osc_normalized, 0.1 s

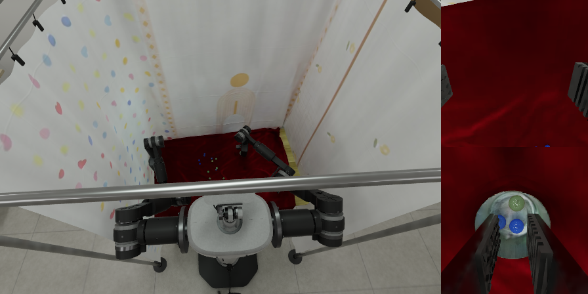R 592 -151 44, 0 1 -100, 98 -18 0, 19. L 490 421 122, 1 0 -100, 100 -4 1, 80. Camera -165 23 1429, 51 -1 -86, -5 -100 -2

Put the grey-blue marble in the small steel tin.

[0.000, 0.003, 0.049, 0.000, 0.000, 0.000, 0.57, 0.000, 0.000, 0.000, 0.000, 0.000, 0.000, -1.00]
